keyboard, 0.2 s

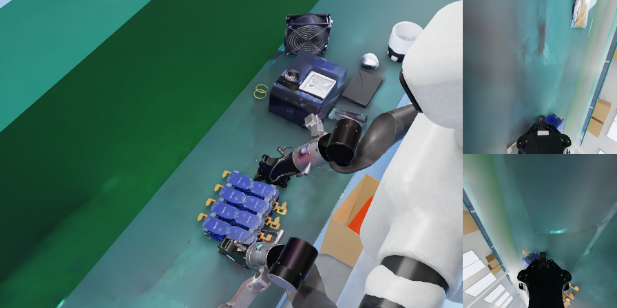R 60 1025 653, -65 75 13, 67 65 -36, 0. L -21 1026 464, -49 76 42, -71 -63 31, 0. Camera 1040, 0 82 58, 100 1 0

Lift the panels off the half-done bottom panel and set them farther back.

R> d1 f5 l1 L> d1 f5 s1
